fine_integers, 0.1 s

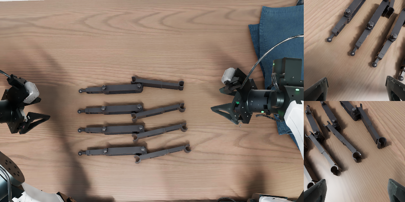R 298 -155 152, 28 73 -62, 87 -47 -17, 63. L 289 339 142, 29 -64 -71, -84 -53 13, 64. Camera 30 19 907, 34 1 -94, -2 -100 -2
29840,-15534,15206,-21179,-11454,-8807,6322,28919,33936,14159,22549,-11663,8143,6351

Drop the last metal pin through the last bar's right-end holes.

29844,-15634,14715,-21236,-11373,-8603,6350,28726,34421,14578,22820,-11919,8091,6412
